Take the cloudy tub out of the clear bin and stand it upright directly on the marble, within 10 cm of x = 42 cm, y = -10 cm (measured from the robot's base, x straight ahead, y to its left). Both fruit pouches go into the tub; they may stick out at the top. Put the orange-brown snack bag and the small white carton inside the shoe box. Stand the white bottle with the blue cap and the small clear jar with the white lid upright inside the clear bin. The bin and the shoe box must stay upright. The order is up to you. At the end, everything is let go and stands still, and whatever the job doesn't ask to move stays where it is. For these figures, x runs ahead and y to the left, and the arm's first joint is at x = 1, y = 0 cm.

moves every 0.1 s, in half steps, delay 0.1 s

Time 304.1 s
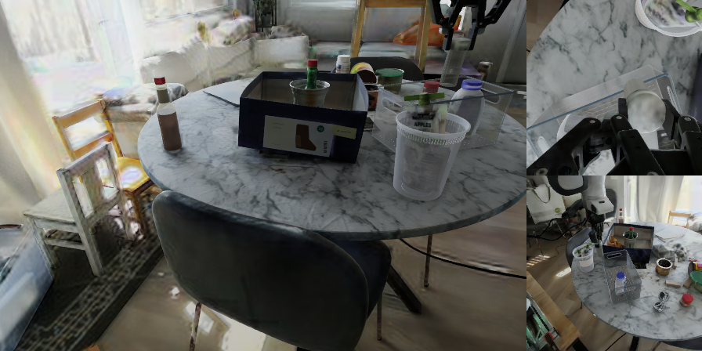C530 R592531416499600493401500516037e643420321

R495552596496488500490
R494574584496490500490
R492584570496490500490
R489596554500492502490
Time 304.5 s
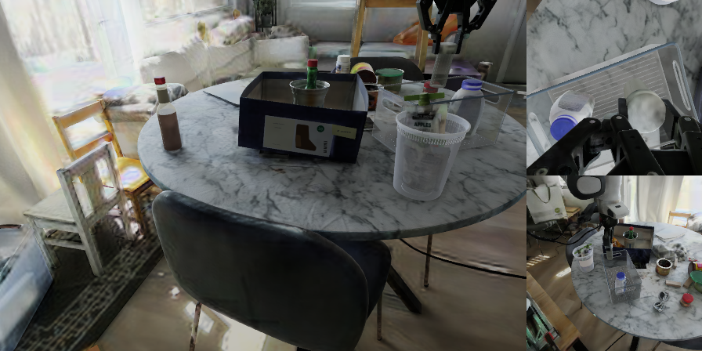C530 R594537427500600491401501512037e638422332

R486604539502494504490
R485608527502494504490
R485606519502496504490
R485600515504496506490
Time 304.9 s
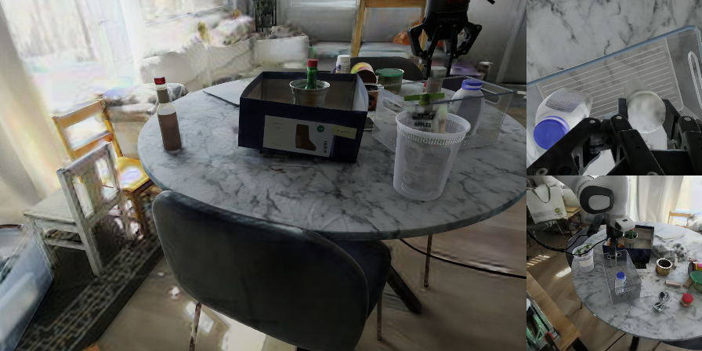C530 R594550432502599490401503510037e633426341

R485588513504496506490
R486574509504496508490
R486562505504498508490
R484552503504498508490
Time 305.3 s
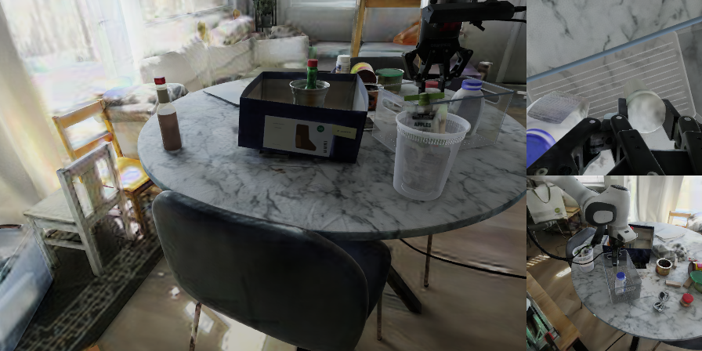C530 R594561433503599490401504510037e630429347

R484544501504498508490
R484540501504498508490
R484532501504498508490
R484530501504498508490
